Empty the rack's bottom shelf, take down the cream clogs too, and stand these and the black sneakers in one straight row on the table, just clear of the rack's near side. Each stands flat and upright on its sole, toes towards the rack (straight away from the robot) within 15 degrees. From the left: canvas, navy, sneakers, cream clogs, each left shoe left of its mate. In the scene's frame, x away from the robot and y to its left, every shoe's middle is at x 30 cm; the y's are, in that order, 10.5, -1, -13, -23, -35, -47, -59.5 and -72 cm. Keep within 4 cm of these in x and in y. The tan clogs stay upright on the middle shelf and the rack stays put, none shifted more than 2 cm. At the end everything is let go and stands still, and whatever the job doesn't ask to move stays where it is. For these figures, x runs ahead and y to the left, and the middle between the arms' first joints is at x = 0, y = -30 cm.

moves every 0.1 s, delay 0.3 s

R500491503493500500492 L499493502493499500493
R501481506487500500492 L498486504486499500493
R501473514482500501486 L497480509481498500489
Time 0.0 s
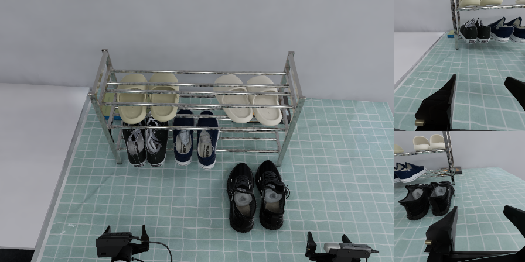C553 R601750340504535594600502494100 L443752345495538592600507503100

R502471520480500501490 L496478514479498500492
R495476525480498502487 L499479522478498500487
R488481528480496503491 L501479529477499500490
R488489520486497503495 L502486522484499500500
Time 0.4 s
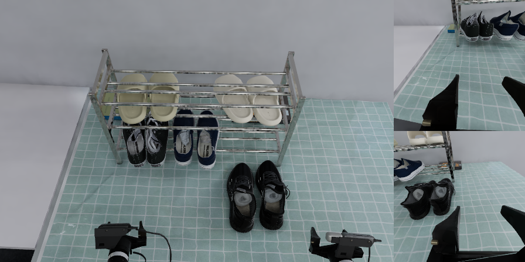C553 R601745342504548588600502494086 L442747347493551586600508504088

R485493518488497503491 L505489525487499500490
R480495519488496503491 L508490529487499500491
R475494522487495503495 L510487535487499501500
R483495516492496502500 L507491524491499501500
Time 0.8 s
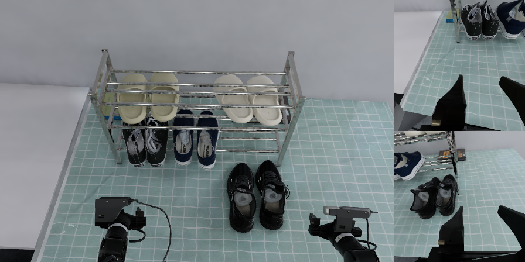C553 R597739350498564577600505498074 L443740355492568573600508503074

R480498514492497501492 L509493524493498501492
R473500515491496501492 L512494528493498502492
R465499519489495502500 L515492536492498502500
R477499514492497501500 L510495525494499502500
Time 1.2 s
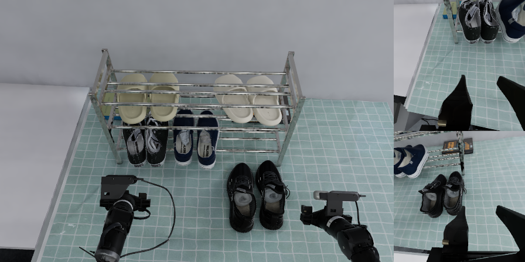C553 R590737356492573568600509502066 L445736365491576565600509502066

R476501511493497500493 L512497524495499502493
R470505510491497500493 L516497527496498502493
R463503512491497500500 L520496534496498503500
R475502509494498499500 L514498524497498502500
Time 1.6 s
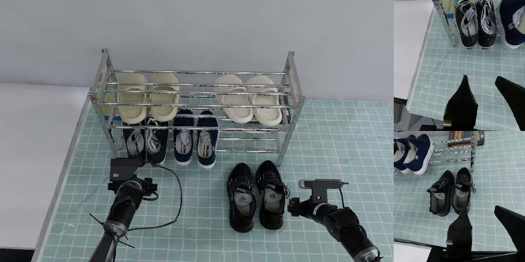C553 R580738361487580559599511506059 L450734375489580559599512502059

R475505507494498498494 L516499523497498502493
R470505506494498498494 L520500526497498503493
R462507506493497498500 L525499531498498503500
R474505504495498498500 L517500521499498502500
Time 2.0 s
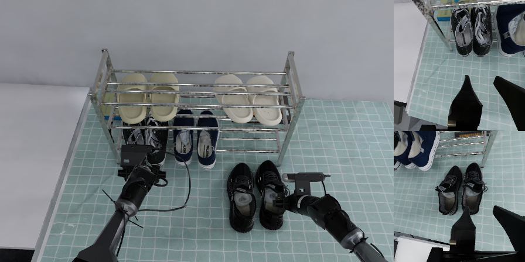C553 R569739363485584551599512509053 L455732384487582556599514503052

R474506502495498497494 L519502520499498502494
R470507500495498497494 L523503523499497503494
R463509500495498497500 L529503528500497503500
R475506500497499497500 L520503519500498503500
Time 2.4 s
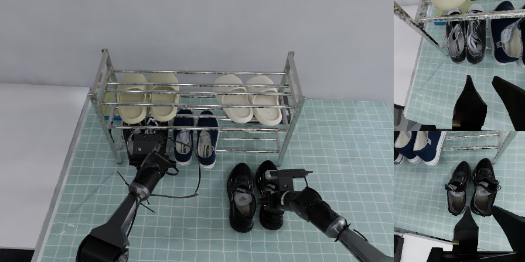C553 R559741364484588545599512512048 L462732393485582555599516504046

R478506499497499497495 L519503516500498502495
R478506497498499497495 L519504514500498502495
R478507497498499497500 L521504515501498502500
R480507497498499497500 L519504513501498502500
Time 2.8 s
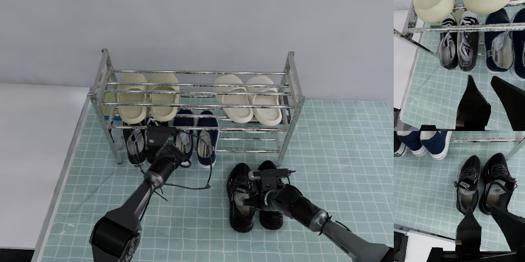C553 R548744364485590540598510514043 L470733401482582555598518505041

R485505499 L514503510500498502500
R489504499 L511503507
R491503499 L510503505500498502500
R493502499500500498500 L509503504
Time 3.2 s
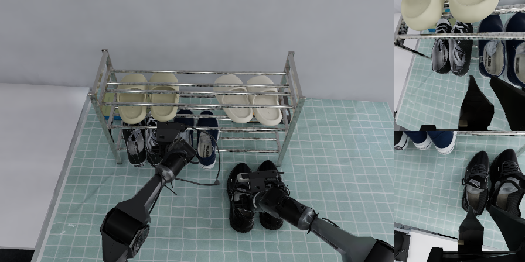C553 R541746362486592537598509515039 L477734406480581556598519506038

R493502500 L508503504
R494502500 L507502504501499501500
R494503500500499498500 L507502504
R495502500 L506502503
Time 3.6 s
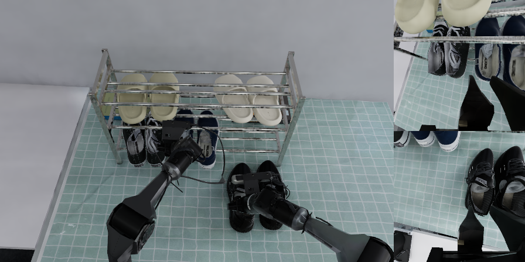C553 R537747361486592537598508516039 L480735408479580556598520507038

R497501501 L504501502
L502501501
R501500502
R501500502
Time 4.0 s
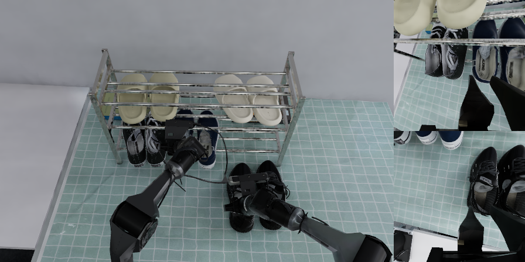C553 R535748361486592536598508517039 L482735410479580557598520508038

R501500502
hold
hold
hold
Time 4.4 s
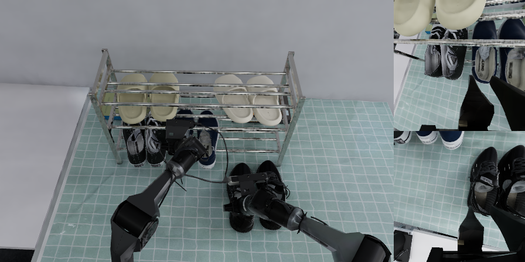C553 R535748361487592536598507517039 L483735410479580557598521508038

hold
hold
R499508506499501499500 L498507509498500501500
R497516512498502499500 L495515518497500501500
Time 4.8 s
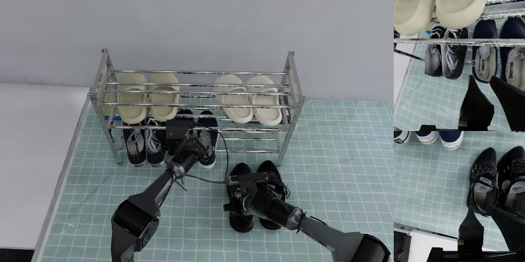C553 R535748361488592537598507517039 L483735410478580556597521508038

R496524518497502499500 L491522524496501502500
R495526523497503500500 L489526525495501501500
R495525522498503502500 L492524523497501500500
R494524519498502502500 L495521519
R494521514 L496519516
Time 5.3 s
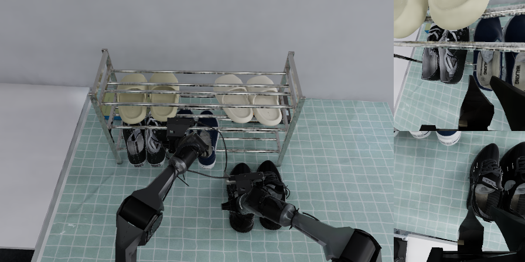C553 R534754364491594534599504515039 L481740415476581553597524508038

R494519511 L497517515
R495517509 L498512510501502498463
R496517508 L499507506501502498463
R498513505500500502461 L499503503500501499479
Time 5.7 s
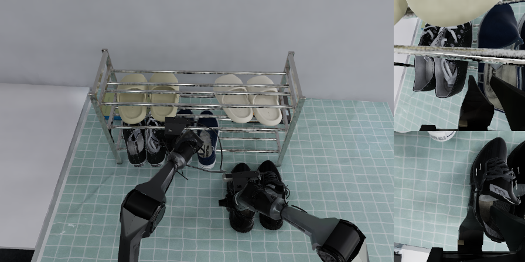C553 R533763370493595532599503512039 L479748420475582551597525508038

R500509503500500502461 L500503502500501499494
R501504502500500501477 L500502502500501499494
R501503501500500501491 L500502502500501499494
R501503501500500502491 L500502502
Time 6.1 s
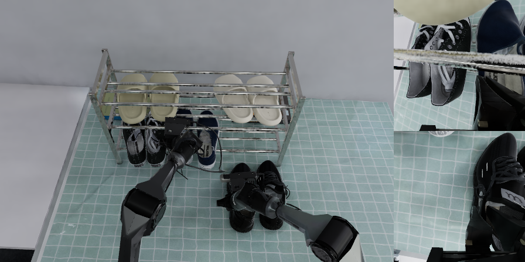C553 R532767372492594532599505512017 L478750422476582552597524507008

R501502501500500502491 L500502502
R501502501 L500498500
R500503501 L500493498
R500503501 L500494498
R500498499 L500490496
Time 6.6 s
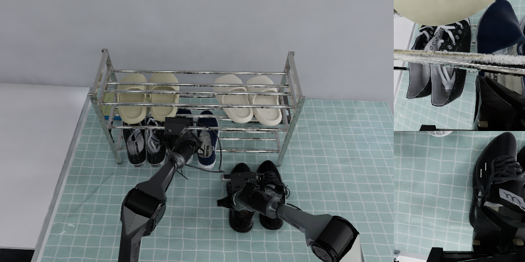C553 R532767372491594532599505512010 L478750422476582552597524507008

R500494498 L501486495
R500492497 L501487495
R500489496 L500488495
R500487496 L499488496
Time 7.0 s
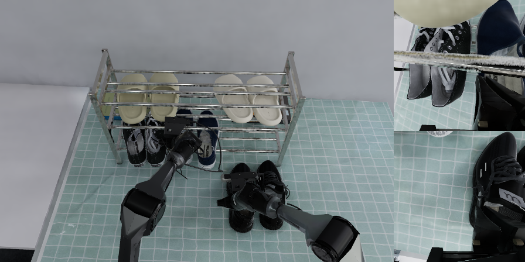C553 R532767372491594532599505512010 L478749422477582552597524506008

R500488496 L499488496
R499489497 L499488495
R498490498 L500488495
R498490498 L500489497
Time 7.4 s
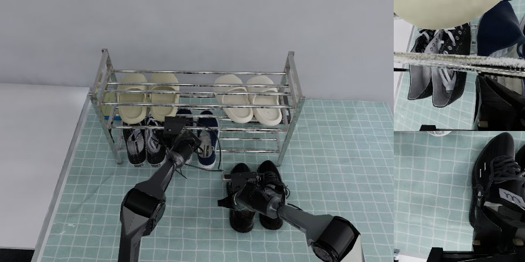C553 R533767371492595531599504512010 L478749422477582552597524505008

R498490498 L501490499
R498491499 L502491502
R498494500 L502492503503501499494
R498495501 L502494503
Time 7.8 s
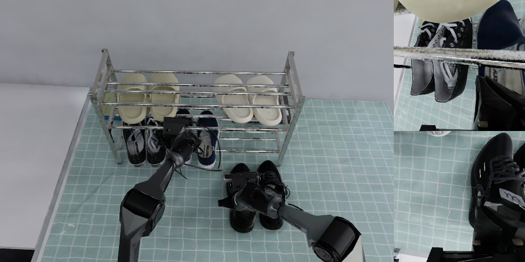C553 R533766371492595531599505512010 L477749420476584549597524506008

R498496502 L502495503
R498497502 L502497503
R499498501 L501499503
L501499503
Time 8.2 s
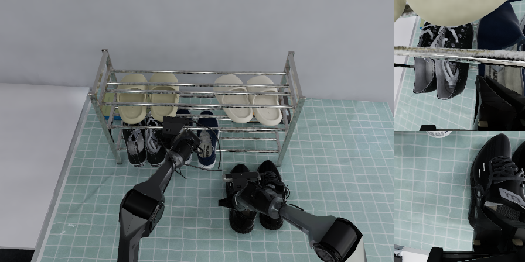C553 R533765370491595531599506511009 L477747420476583550597524507008

hold
hold
hold
hold
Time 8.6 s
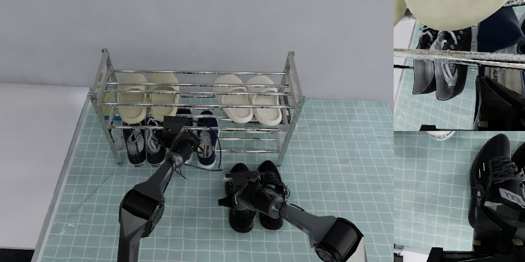C553 R533764370491595531599506511009 L478747421477583551597523506008

R500500496501499500492 L500501488
R500500491501498500492 L500501475
R500501488 L500502463
R501503489500498500492 L501502457
R501503490 L501502457
R501503491500499500492 L500502457
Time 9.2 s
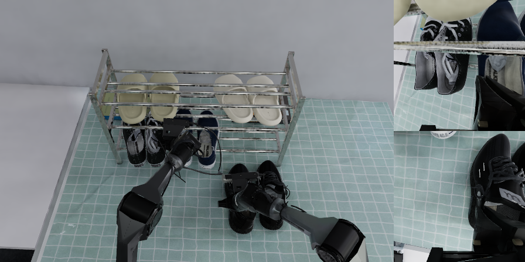C553 R532764369490594531599506513009 L478746416477582552597523506008

R501503489 L499503456
R501503489501499500492 L499503455
R501503493 L499504469
R501503493501499501492 L498504468
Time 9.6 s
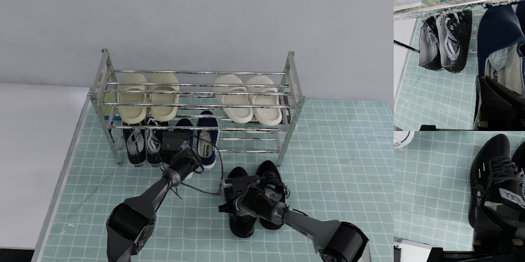C553 R532764365489594531599506516009 L479745402478582552597523506008

R501504492 L496505463
R501504490500499501492 L496505455498498502494
R501503493 L495505467498498503494
R501505495 L491510467498498503494
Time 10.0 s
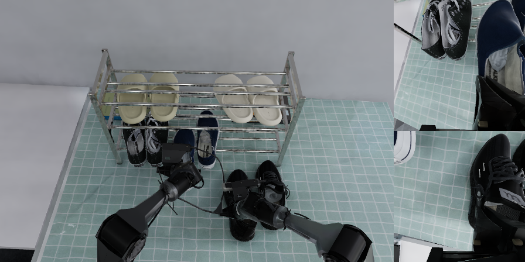C553 R532764362489594531598506518009 L480745391479582554598521506008

R500507495 L487515464498499503494
R500509494 L485518457498500503494
R501507496 L489514469498500503494
R501507497 L487518473
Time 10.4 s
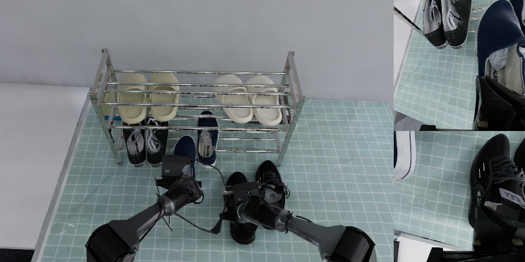C553 R532765360488594531598506519009 L480746380480582554598521505008

R501509495500500500492 L484523472499501502494
R501510494 L480529467499502502494
R501510495 L485522476498501503494
R501509496499501500528 L487522480499501503494
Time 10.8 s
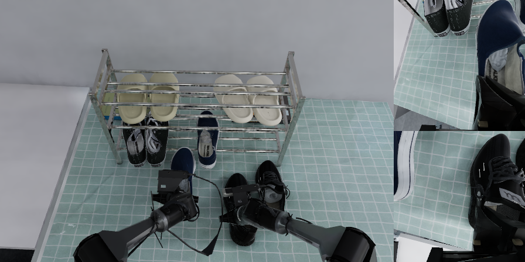C553 R532765359487594532598506520009 L477750370481582554598521504008

R501509496498502500528 L488522483
R502510496498502499520 L487524482
R505510496498502498500 L486522484499500503494
R505510496498502498500 L487518487499500503494
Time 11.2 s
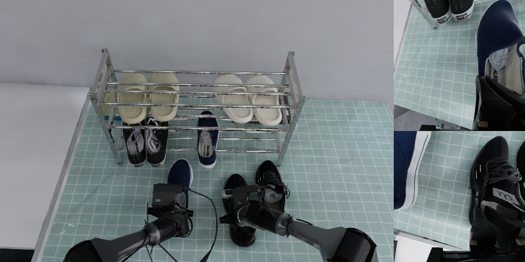C553 R532765358486593533597507521024 L474756362483582555598520501008

R504509497498501498500 L489516491499500503494
R503507498 L491515493499499504494
R502505499 L491514495499499504494
R501504499 L490514495498498505494
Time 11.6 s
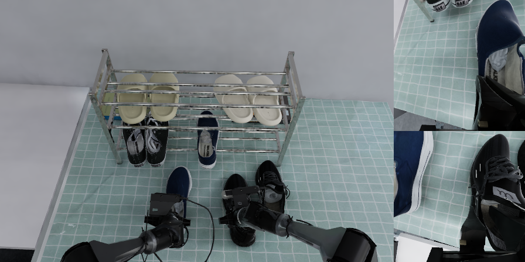C553 R532766358486593533598507520035 L473762358485582555598519499008

R501503499 L490516495498498505494
L489517494497498506494
L489515494498499506494
L489511495498499506528
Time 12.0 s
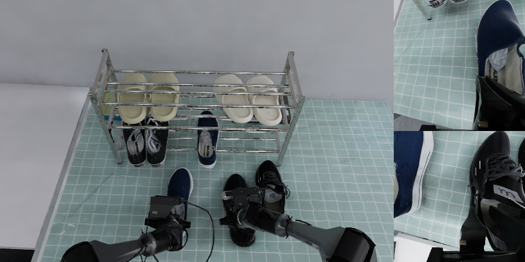C553 R532767357487594532598506520035 L473764357487581556599517499008

L489509496498499506528
L488509495497498506519
L487509494497498506500
L487509494497498506500
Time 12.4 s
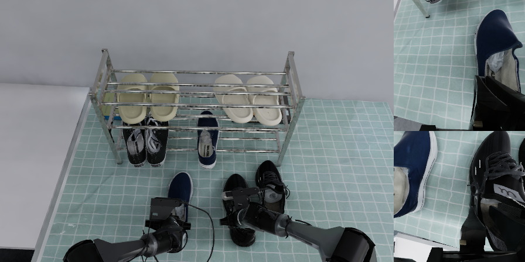C553 R533768357488594532598506520035 L473766357487581557599516498024

L488509494497498506500
L489507495497498505500
L492505497498498504500
L495503498
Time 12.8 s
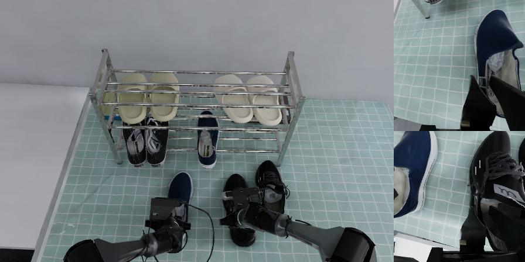C553 R533768357488594532598506520035 L473766357487581557598518498034

L498501499
hold
hold
R500490500 L502489498
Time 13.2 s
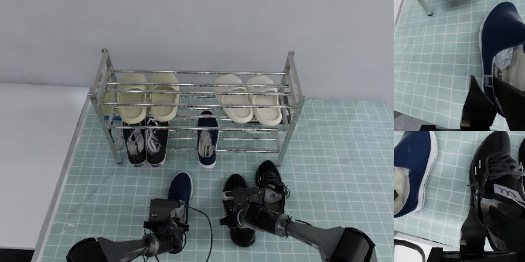C553 R533768357488594532598506520035 L471768356483582555598521499034

R501481499 L505477496
R502466499 L507459498
R502454499 L509445502
R508457500500503500500 L513450514502501496500
R515466501501505499500 L516461525503501494500
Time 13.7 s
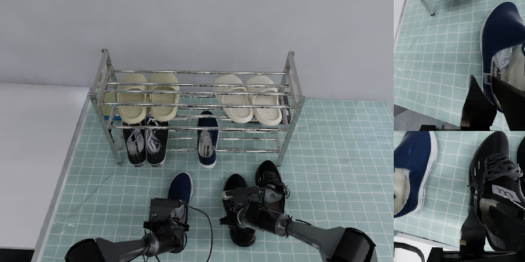C553 R533766357488594532598506520035 L471765355480582554597523501034

R519474501501506498500 L518471531504501492500
R526480504501509498500 L520478536505501491500
R530484506502511497500 L524483539505502490500
R533487507503512497500 L527485541505502489500
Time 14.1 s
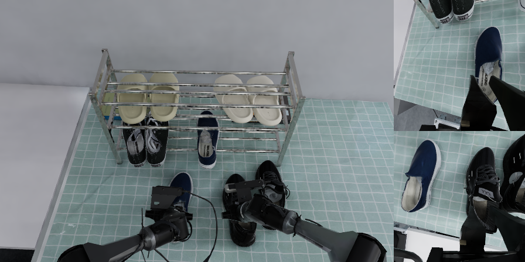C553 R535754357489594533598505518035 L474750360482582555598520501034

R535491506502512496500 L528484542505503489500
R537494505502513496500 L528484543504502488500
R537496505501513496500 L527484542504502488500
R537496504501513495500 L527483542504502488500
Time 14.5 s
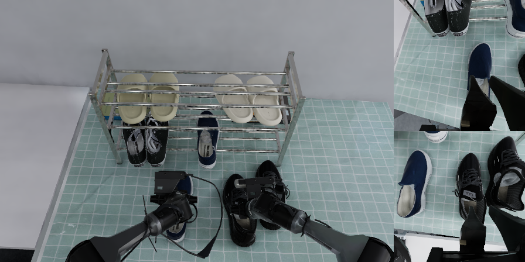C553 R543750359495594535600502507035 L479746371487582557599512504034

R537496504501513495500 L527483542504502488500
R537496504501513495500 L527482542505502488500
R535496504501512495500 L525483540504502489500
R531496503500511496500 L522484535504502490500
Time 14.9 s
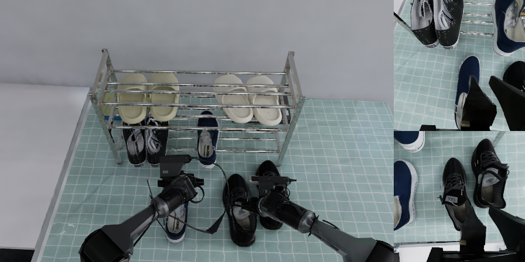C553 R553750361504593536600498494035 L486743384496582557600502505034

R527496502500509496500 L519485530504502492500
R523496501500508497500 L517486525504502493500
R519497501500506497500 L515486521504502493500
R517496500500506498500 L513487518504502494500
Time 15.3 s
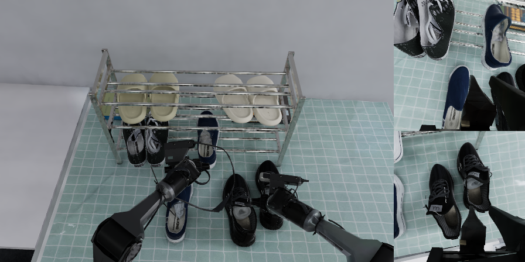C553 R563750362512593536598494483035 L492741395503582558600492506034

R515496500500505498500 L511487516504502495500
R514496500500505498500 L510487515504502495500
R514496500501504498500 L510488515504502495500
R514496500501504498500 L510488514504501496500
